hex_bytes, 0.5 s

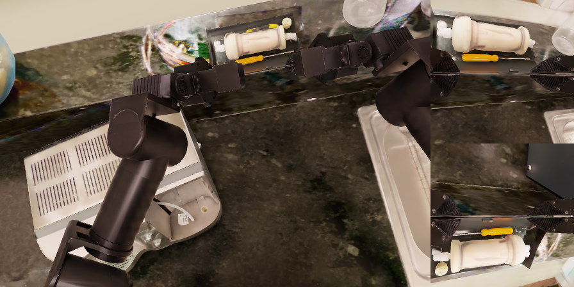R 51 770 513, -55 72 42, -9 -55 83, 2. L -97 771 496, 37 76 54, 9 55 -83, 2. Camera 1042, -14 91 40, 99 16 0

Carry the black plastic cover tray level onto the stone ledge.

76A9C7A6680580D801FFF66163B9D1800800800FFF
